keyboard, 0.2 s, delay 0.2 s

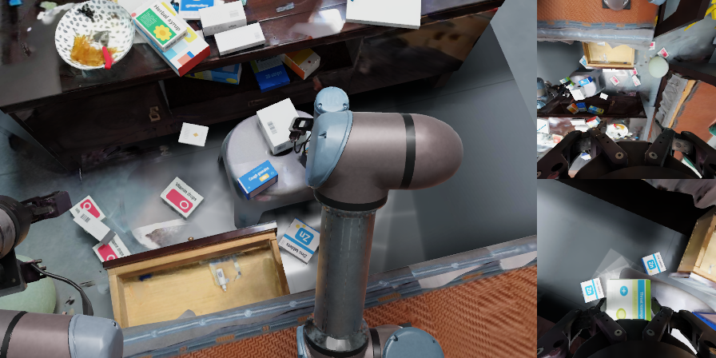R 153 1401 530, 3 100 -4, -80 0 -60, 88. L -373 809 227, -12 88 45, -97 -1 -25, 88. Camera 1695, 0 95 32, 100 0 0

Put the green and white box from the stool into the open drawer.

R> f2
